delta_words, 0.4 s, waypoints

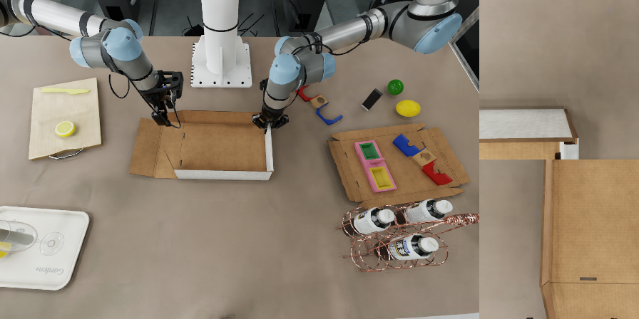R -211 714 509, 17 99 0, 0 0 -100, 75. L 145 764 494, 1 100 0, 100 -1 2, 10. Camera 799, 5 90 43, 100 -5 0

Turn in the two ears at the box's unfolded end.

R right 3 down 20 near 49 tipaway 0 close 1 L right 1 tipaway 0 close 10
